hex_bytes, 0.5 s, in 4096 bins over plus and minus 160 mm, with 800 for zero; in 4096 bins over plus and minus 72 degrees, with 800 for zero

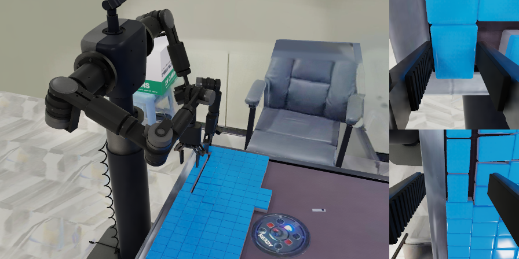R -20 1171 1467, -1 100 0, 95 1 -31, 58. L 59 1265 1700, -11 99 3, -30 -1 -95, 39. Camera 1293, 0 56 83, 100 0 0

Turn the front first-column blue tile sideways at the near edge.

80080080080080080032F7F980B71081B8097F8A93
